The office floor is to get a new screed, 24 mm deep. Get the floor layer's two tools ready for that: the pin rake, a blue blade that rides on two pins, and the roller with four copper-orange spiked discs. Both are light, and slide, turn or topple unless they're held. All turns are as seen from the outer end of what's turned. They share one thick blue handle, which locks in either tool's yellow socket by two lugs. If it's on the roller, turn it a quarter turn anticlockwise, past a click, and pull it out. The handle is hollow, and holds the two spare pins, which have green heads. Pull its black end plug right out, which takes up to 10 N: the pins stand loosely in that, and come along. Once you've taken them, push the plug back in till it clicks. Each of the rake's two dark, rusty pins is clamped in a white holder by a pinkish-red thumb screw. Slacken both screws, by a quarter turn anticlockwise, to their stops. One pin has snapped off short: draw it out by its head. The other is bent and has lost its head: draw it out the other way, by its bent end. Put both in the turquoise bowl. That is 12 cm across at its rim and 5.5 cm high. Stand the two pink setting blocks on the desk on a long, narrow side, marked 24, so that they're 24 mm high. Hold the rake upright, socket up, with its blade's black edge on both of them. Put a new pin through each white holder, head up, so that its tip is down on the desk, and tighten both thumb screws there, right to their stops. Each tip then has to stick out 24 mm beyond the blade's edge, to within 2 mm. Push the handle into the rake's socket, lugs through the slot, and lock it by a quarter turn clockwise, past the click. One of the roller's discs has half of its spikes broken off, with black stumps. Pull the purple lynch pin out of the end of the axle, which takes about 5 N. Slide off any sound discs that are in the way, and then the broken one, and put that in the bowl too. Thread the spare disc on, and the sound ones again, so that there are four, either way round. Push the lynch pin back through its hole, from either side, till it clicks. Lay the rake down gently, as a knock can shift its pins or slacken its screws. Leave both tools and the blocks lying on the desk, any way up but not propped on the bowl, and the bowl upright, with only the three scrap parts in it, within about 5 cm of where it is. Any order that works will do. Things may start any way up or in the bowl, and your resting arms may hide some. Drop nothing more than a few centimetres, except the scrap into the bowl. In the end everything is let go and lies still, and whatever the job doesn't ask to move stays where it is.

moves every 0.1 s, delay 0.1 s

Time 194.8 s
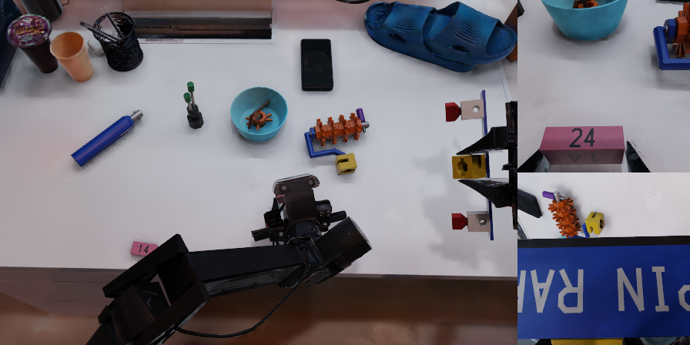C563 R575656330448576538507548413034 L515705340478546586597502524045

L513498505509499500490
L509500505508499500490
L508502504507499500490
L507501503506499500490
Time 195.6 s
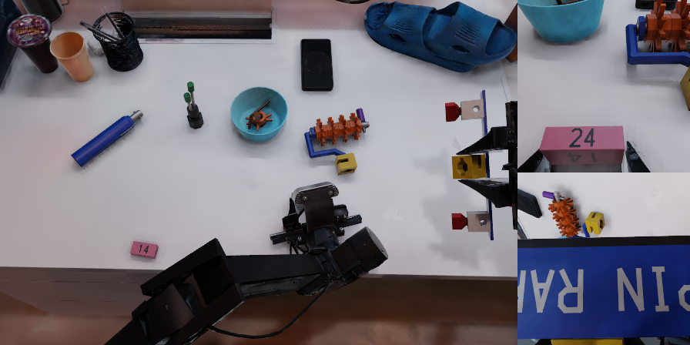C563 R575656330448576538507548413034 L521710342477537590597502524045

L501499501503499499490
L501497501503499499490
L500497500
L500497500
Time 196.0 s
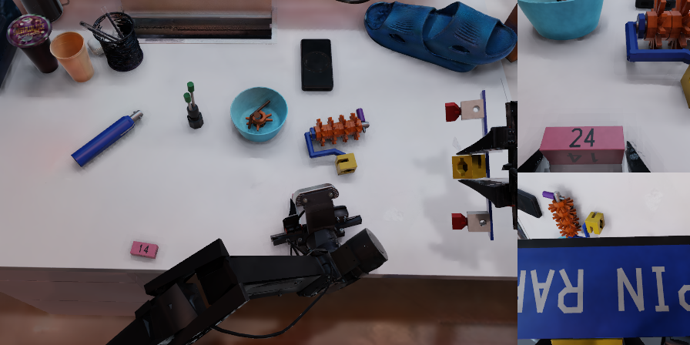C563 R575656330448576538507548413034 L521710342477537590597501524046

L500496500
L501496500
L500497500
L500497500
L500498500
hold
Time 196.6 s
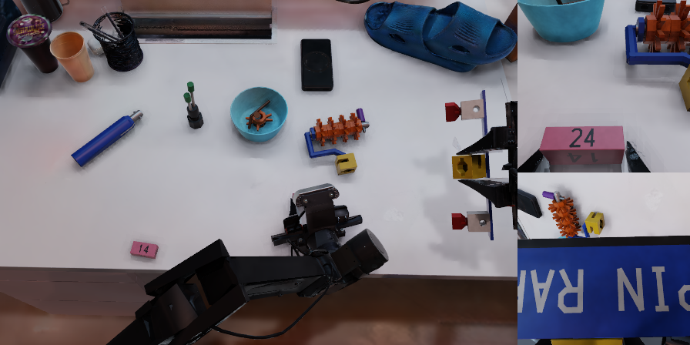C563 R575656330448576538507548413034 L521710342477535591597501525046

hold
hold
L500500500500500500517
L500500500500500500517
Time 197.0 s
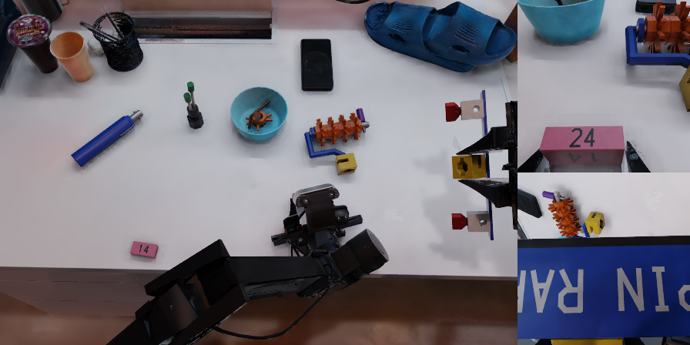C563 R575656330448576538507548413034 L521710342476535591597501525048

L500500500500500500512
hold
hold
hold
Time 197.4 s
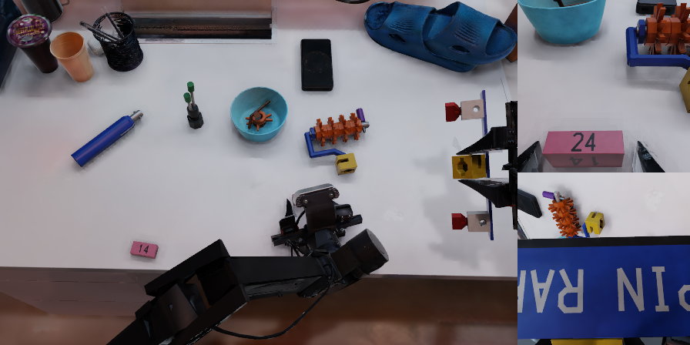C563 R575656330448576538507548413034 L521709342476535591597501525060

hold
L501488490499500500500
L502475479497501500500
L491463470490502499500
L479458468484503498500
L469461468479504498500
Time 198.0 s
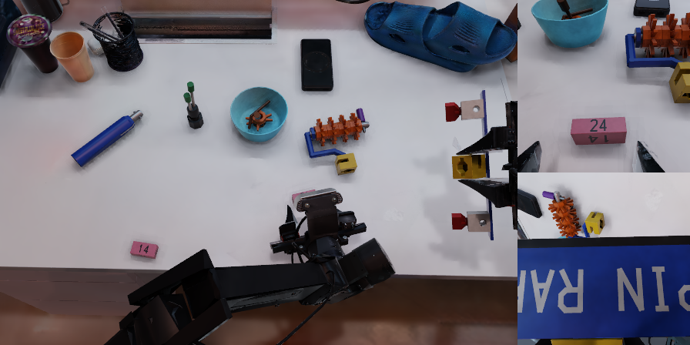C563 R575656330448576538507548413034 L519697332479544588598503522060

L467466468477504499500
L467473470477504499500
L466478473477504500500
L465485476476505500500
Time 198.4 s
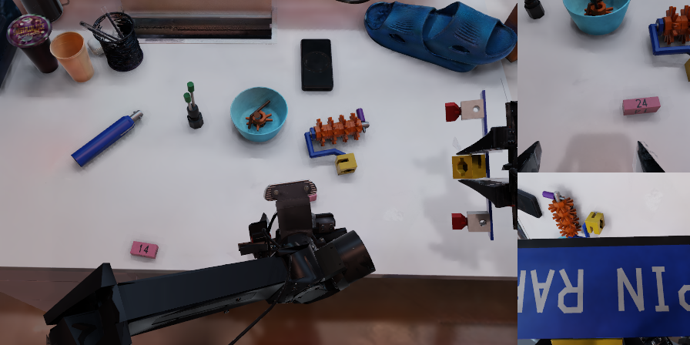C563 R575656330448576538507548413034 L509685323484563576598505517060

L464489479476505500500
L464494482476505500500
L465497483477506500500
L464500484477506500500
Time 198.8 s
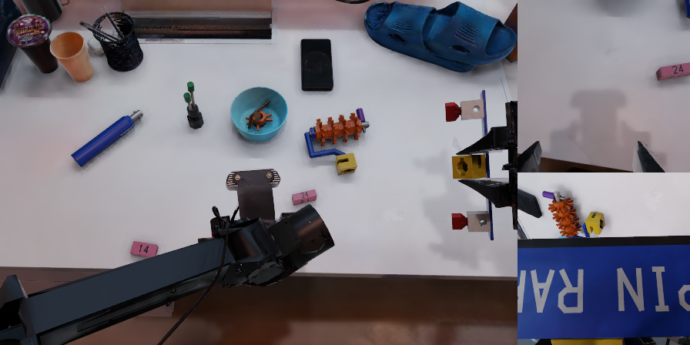C563 R575656330448576538507548413034 L495680317488582556599507511060

L465502485476507500500
L465504487476507500500
L464506488476507499500
L464507490477506499500
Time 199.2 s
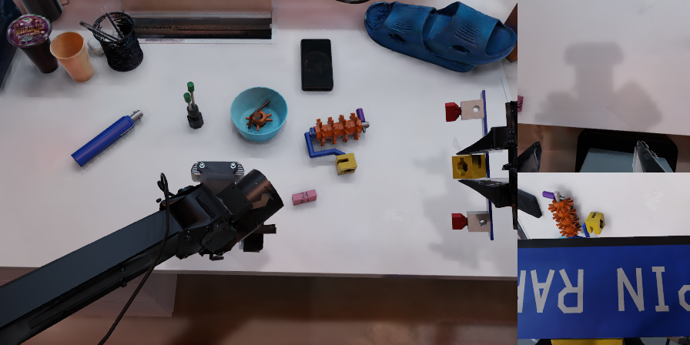C563 R575656330448576538507548413034 L480681313492595529600508502060

L464508492477506499500
L465511495477507498500
L465513498477507498500
L479509497484505498500
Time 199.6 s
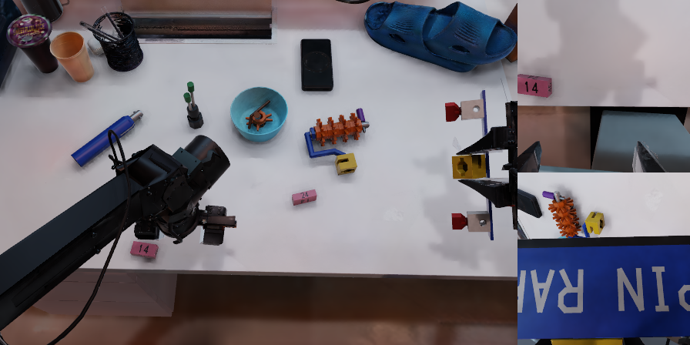C563 R575656330448576538507548413034 L468684312493600506600507496060

L481510499485505498500
L478513503483505497500
L476514504484504498500
L476513504485504498505
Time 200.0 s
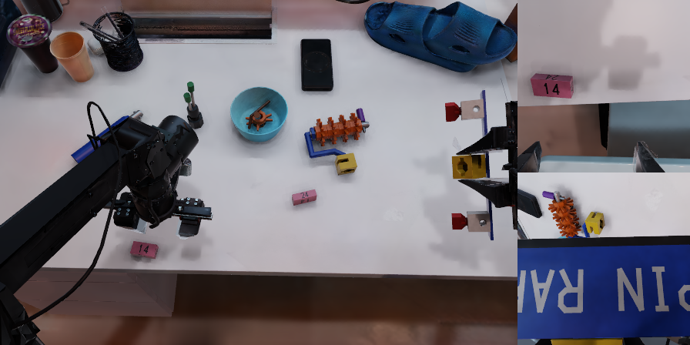C563 R575656330448576538507548413034 L458688315493599488599506491060

L480512504486504497505
L480513504486503497500
L486508501489503497500
L493509497492502497500
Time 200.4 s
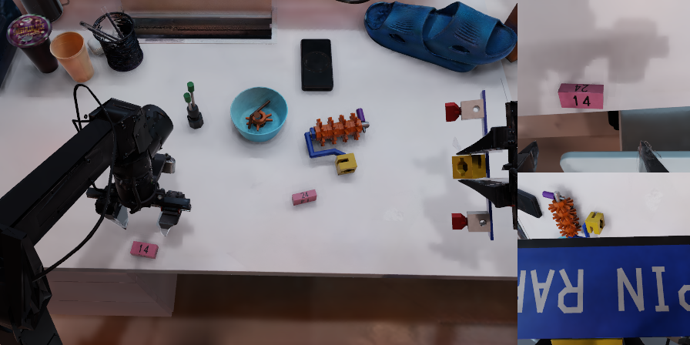C563 R575656330448576538507548413034 L448694318493596472599503487064

L497510494494501497500
L498511494495500498500
L499510495496500498500
L499508495497500498500
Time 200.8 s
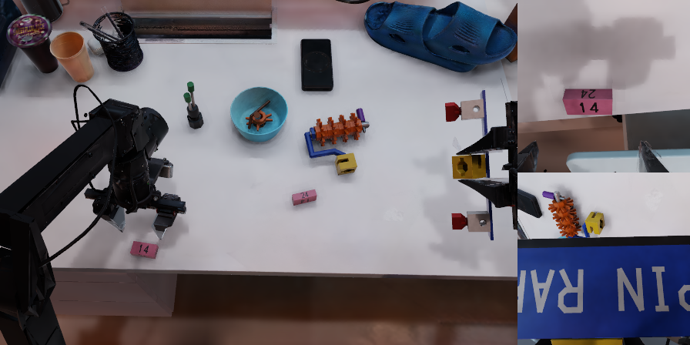C563 R575656330448576538507548413034 L447697317493595469599502484064

L500507495497500498500
L500507495497499498500
L499508496497499498500
L500506496497499498500
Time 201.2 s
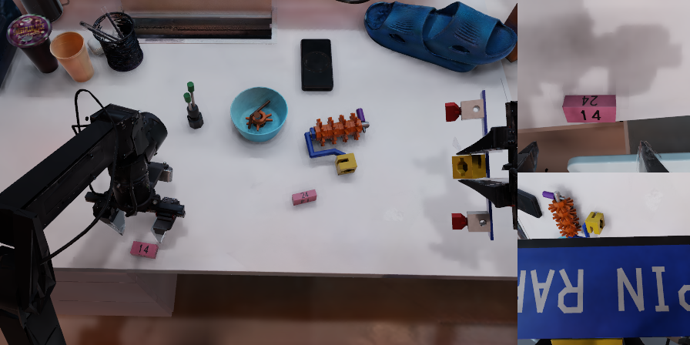C563 R575656330448576538507548413034 L446700317493594468599501484064

L501503496497499498500
L502501496497499498500
L502500496497499498500
L502500496498499498500
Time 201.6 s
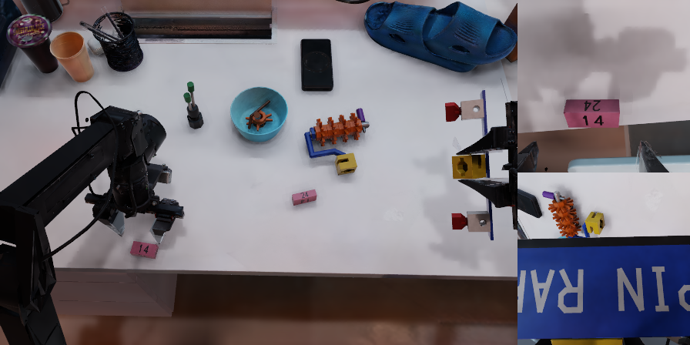C563 R575656330448576538507548413034 L446701317493594467599501484064

L502499496
L502499497
L501499498
hold
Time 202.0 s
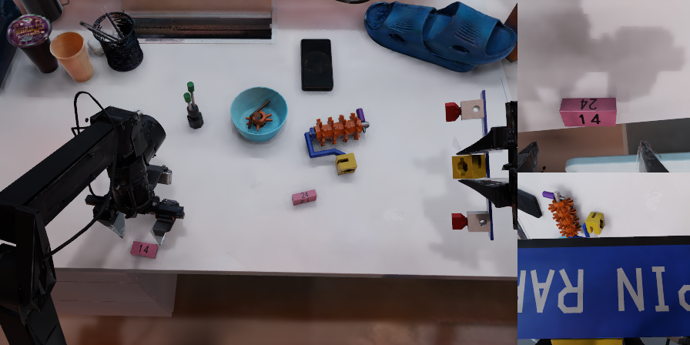C563 R575656330448576538507548413034 L446701316495594466599500485064

hold
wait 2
L498512496
L497524492
L497525492
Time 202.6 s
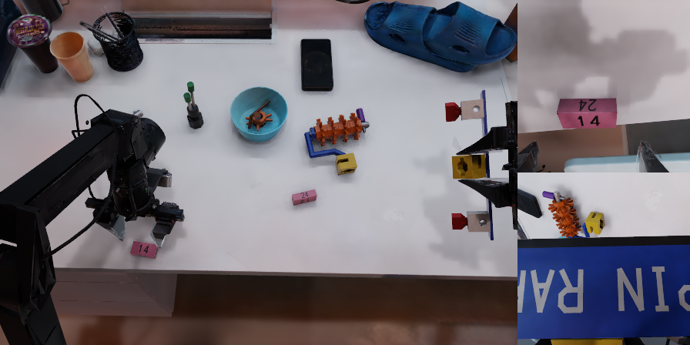C563 R575656330448576538507548413034 L446704314495593465599499485064

L499520497
L500513499
L500509500
L500505500500500500471
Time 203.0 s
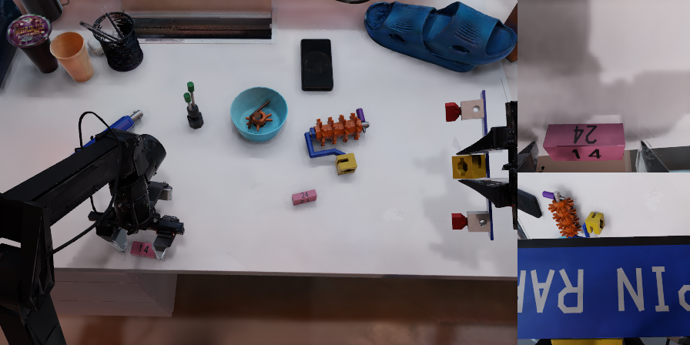C563 R575656330448576538507548413034 L445710312495594465599499485064

L500502501500500500471
L500502501500500500481
L500501501500500500491
L500501501500500500491
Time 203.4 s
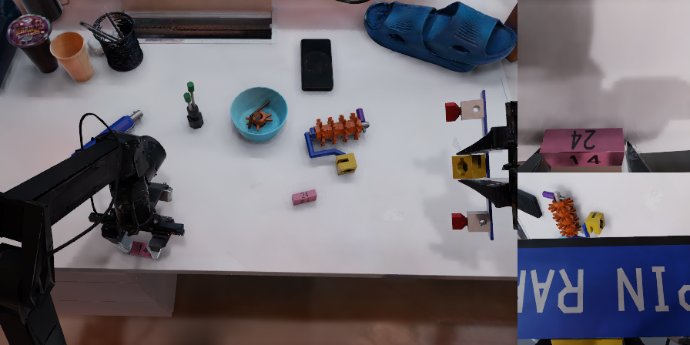C563 R575656330448576538507548413034 L445711312495594465599499485045

L500501501500500500491
L506487502503501500490
L511474503506501499490
L523477503513501498490
L533488502517500497490
L539499502519500496490
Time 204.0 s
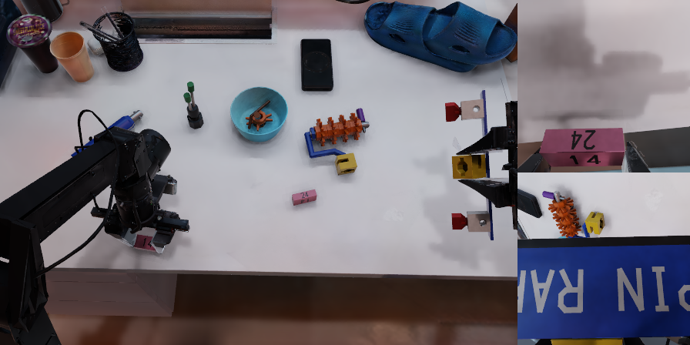C563 R575656330448576538507548413034 L452705313497597477598499482045

L540500505521499495490
L539499507522499495490
L539498509522499495490
L539498509522499495490
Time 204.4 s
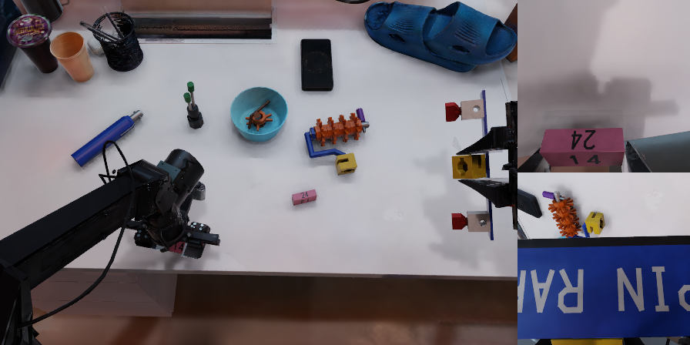C563 R575656330448576538507548413034 L465705312502600498598498481045

L539498509523499495490
L539497509523499495490
L539496510523499495490
L539495511524498495490
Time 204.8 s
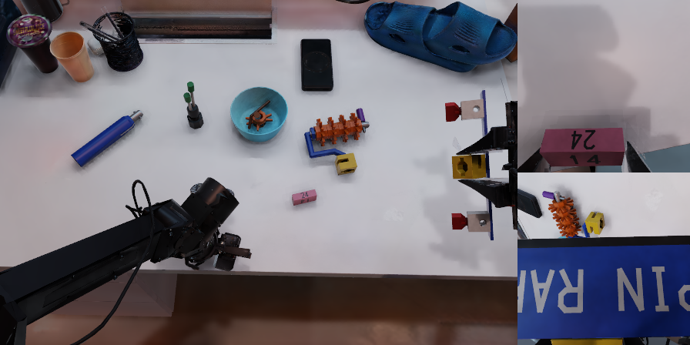C563 R575656330448576538507548413034 L481706313508596526597498477045

L540495511524498494490
L540494511524498494490
L540494510523498494490
L539494509523499494490
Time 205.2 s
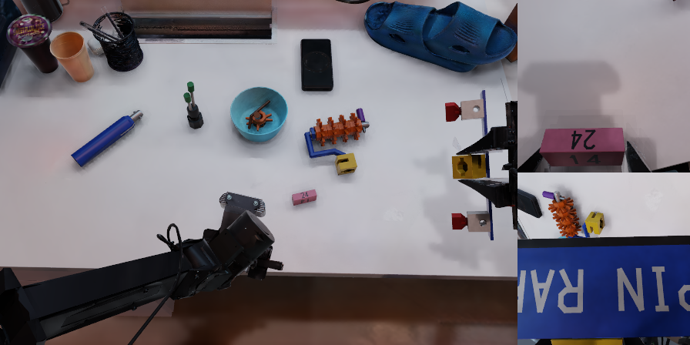C563 R575656330448576538507548413034 L495706315513586550597499476045

L539494509523499493490
L539493509524498493490
L540492509524498493490
L540490509524498493490
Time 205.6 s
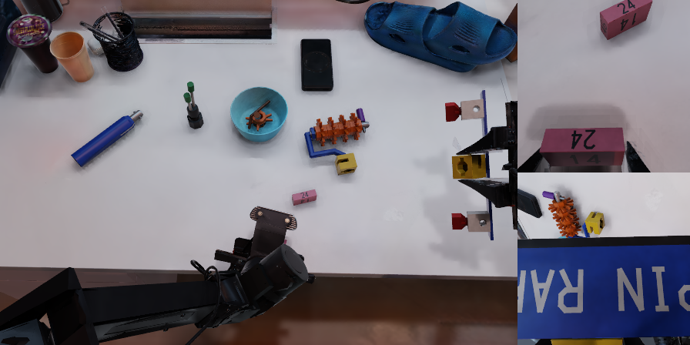C563 R575656330448576538507548413034 L510707316519569570596500474045

L539489509524499492490
L526487507517499494490
L522487506515498494490
L523488507515498495490
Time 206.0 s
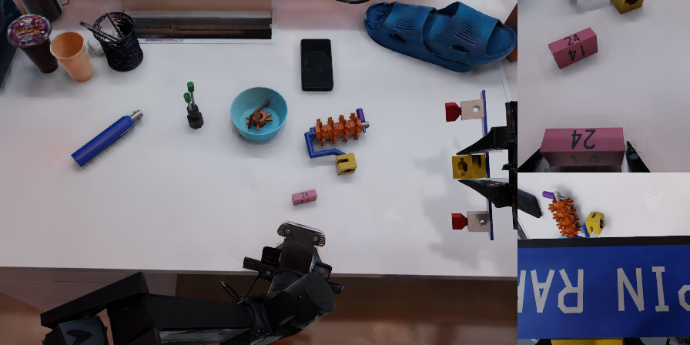C563 R575656330448576538507548413034 L520707317523554581596501472045

L524491505515499495490
L517490503511499496490
L511493504508498496490
L508497503507498496490
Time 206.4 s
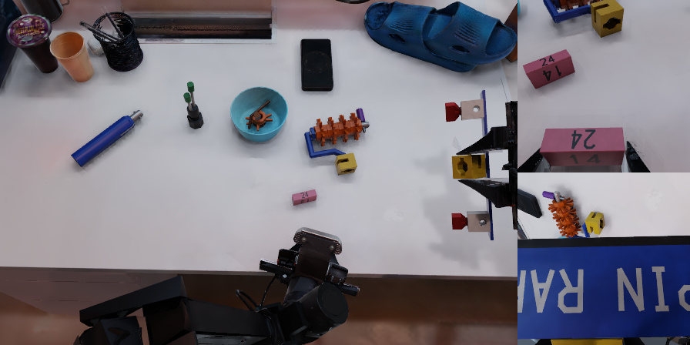C563 R575656330448576538507548413034 L527707318525543587596502472045

L507501502506499496490
L506499502505499497490
L506498502505498497490
L504496502504498497490
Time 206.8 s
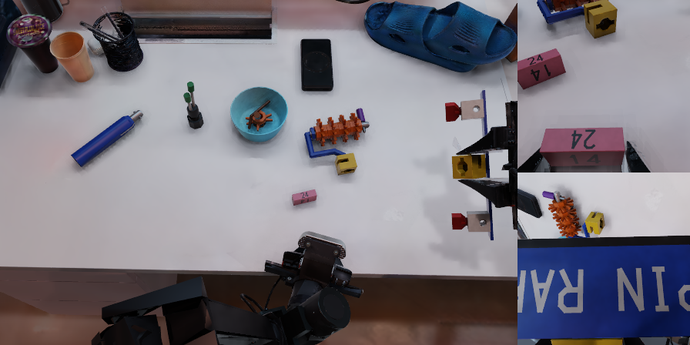C563 R575656330448576538507548413034 L529709318525539589596502472045

L503497501503499497490
L501498501503498497490
L501499501502498497490
L501496501502498497490
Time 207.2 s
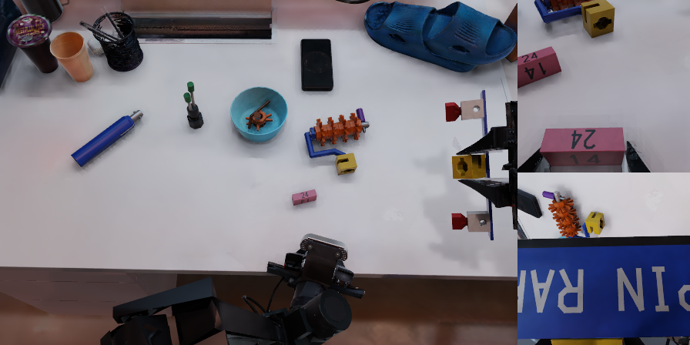C563 R575656330448576538507548413034 L530710318525537590596502472045

L500496501
L500496501
L500496501
L500496501
L500496501
L500497500
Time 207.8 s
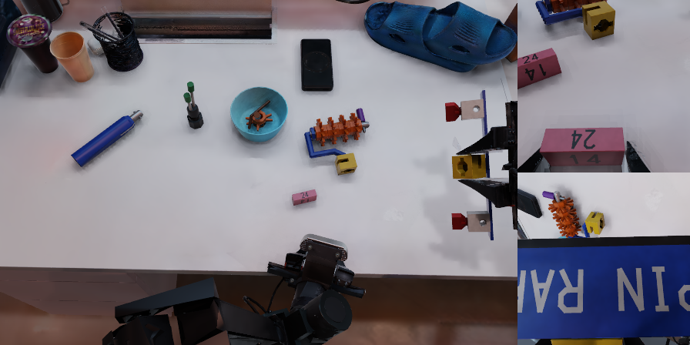C563 R575656330448576538507548413034 L530710319525536590596501473045

hold
hold
hold
hold
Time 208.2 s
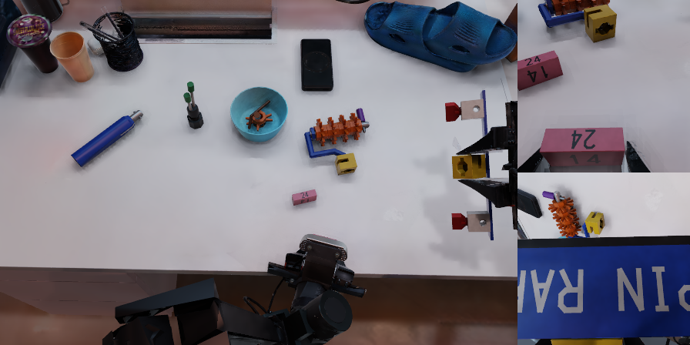C563 R575656330448576538507548413034 L530709319525535590596500473045

L500500500500500500517
L500500500500501500517
L500500500500501500512
hold
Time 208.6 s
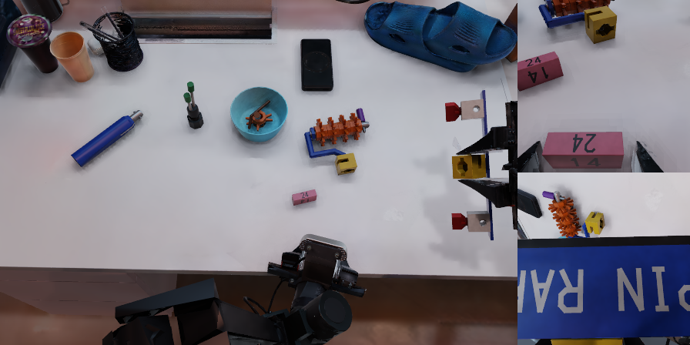C563 R575656330448576538507548413034 L530709319525535590596500473059

hold
hold
hold
hold
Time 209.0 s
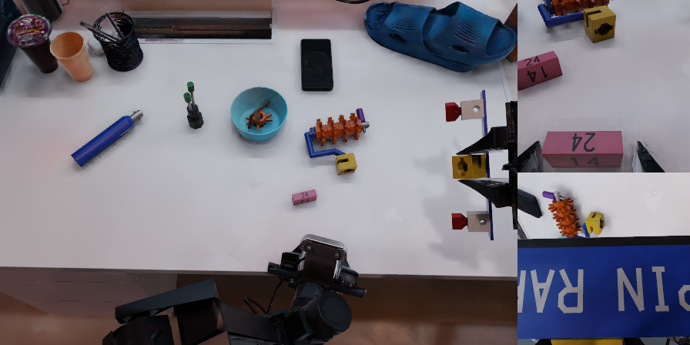C563 R575656330448576538507548413034 L530709318525535590596500473060

hold
L497487494500500501500
L494474488499500502500
L494468501498500503500
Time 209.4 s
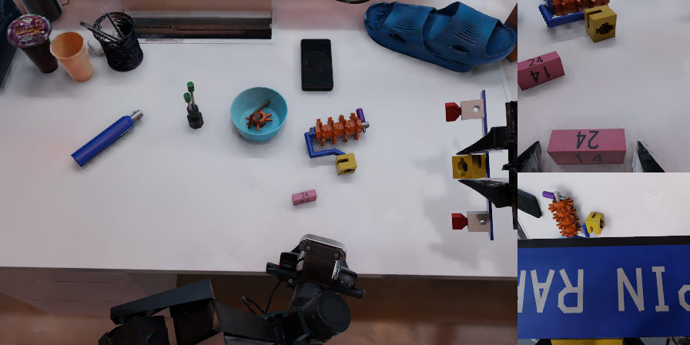C563 R575656330448576538507548413034 L529707317526536590596501472060

L493473518496500505500
L493479528495501507500
L493479530495502508496
L493478529495503507500
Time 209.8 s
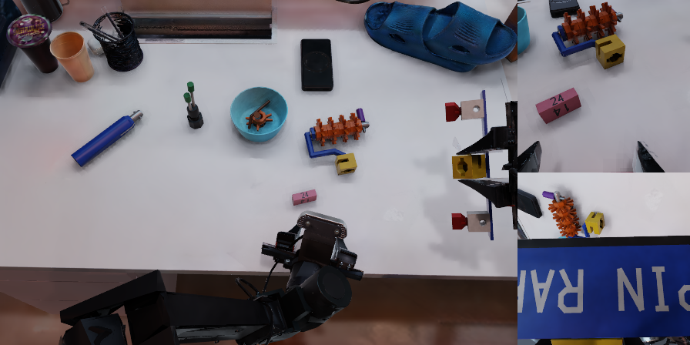C563 R575656330448576538507548413034 L526695326524542588596505472059

L494478527495503507500
L492480528494503507500
L489482529494503507500
L488483529494504507500
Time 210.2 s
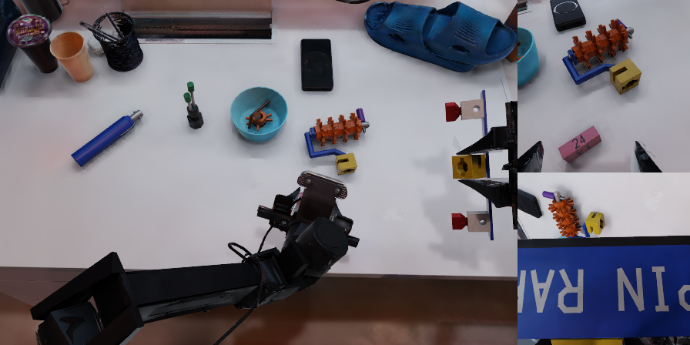C563 R575656330448576538507548413034 L524688336523549584594510468057

R487507499496498502490 L486485529494504506493
R473514498492496504490 L484487528494504505493
R465519497490494505490 L483488528494504505500
R478515498492497504490 L490492517496503504500
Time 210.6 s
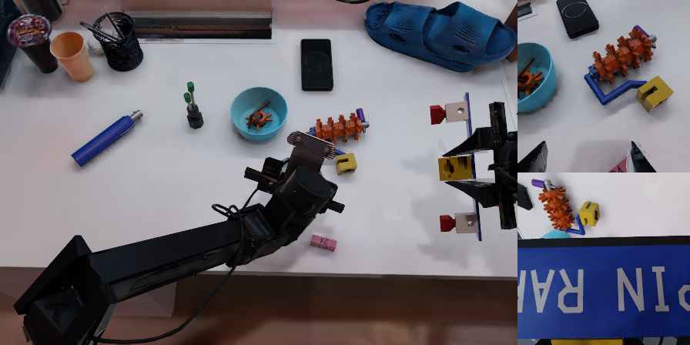C563 R567659329444577530510543410034 L518683348522557579592514464051

R478514498493497504490 L489492516496503503500
R473516498491496505490 L485493519495504503500
R464520497489494506490 L479490527494504503500
R476514497492497504490 L484494519496502502500
